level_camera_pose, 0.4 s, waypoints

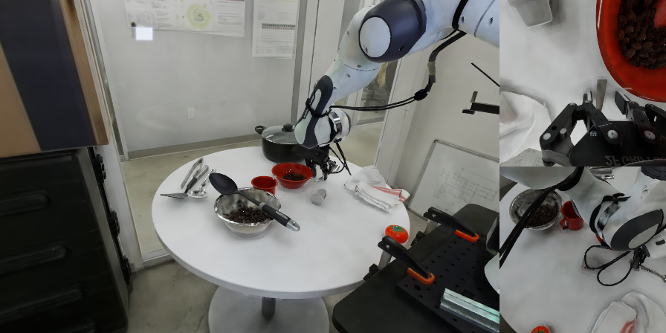R 292 507 953, 15 98 13, -70 2 72, 44. Camera 520, 0 44 90, 100 -1 0
R573627488515598513430502572044

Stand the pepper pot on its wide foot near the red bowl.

R573626489516598513430501572046
